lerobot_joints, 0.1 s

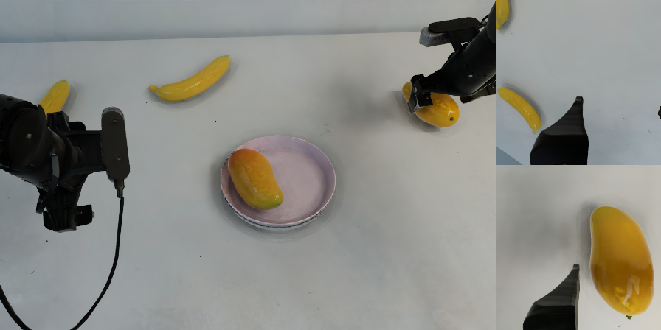R joints 2 134 -112 8 52 -14, 550 -271 51, 35 8 -93, 20 -98 -1, 91. L joints -7 85 -52 14 40 64, 333 286 116, 40 7 -91, -90 -16 -41, 80. Camera 1 42 564, 62 3 -78, 1 -100 -4
{"right_j1.pos": 1.8, "right_j2.pos": 134.2, "right_j3.pos": -112.0, "right_j4.pos": 7.6, "right_j5.pos": 51.7, "right_j6.pos": -14.3, "right_grip.pos": 91, "left_j1.pos": -6.7, "left_j2.pos": 84.6, "left_j3.pos": -51.8, "left_j4.pos": 13.7, "left_j5.pos": 39.7, "left_j6.pos": 63.8, "left_grip.pos": 80}

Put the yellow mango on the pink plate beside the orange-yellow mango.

{"right_j1.pos": 2.4, "right_j2.pos": 136.0, "right_j3.pos": -112.6, "right_j4.pos": 7.5, "right_j5.pos": 49.5, "right_j6.pos": -13.6, "right_grip.pos": 91, "left_j1.pos": -6.7, "left_j2.pos": 84.6, "left_j3.pos": -51.8, "left_j4.pos": 13.7, "left_j5.pos": 39.7, "left_j6.pos": 63.8, "left_grip.pos": 80}
